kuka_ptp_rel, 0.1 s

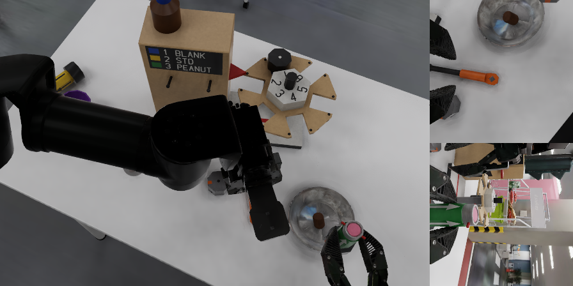R joints 15 -54 37 -112 -27 -28 -15, 398 -132 154, 86 51 -1, 51 -86 0, 32. L joints -70 35 -89 -110 -27 26 -77, 430 44 88, 15 -7 -99, -62 77 -14, 39. Camera 158 -4 826, 39 19 -90, 43 -90 0

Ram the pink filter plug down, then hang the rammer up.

R: GRIP(19.6)
L: PTP_REL {A1 -0.44, A2 -1.81, A3 -1.68, A4 0.27, A5 -1.86, A6 0.52, A7 -1.33}
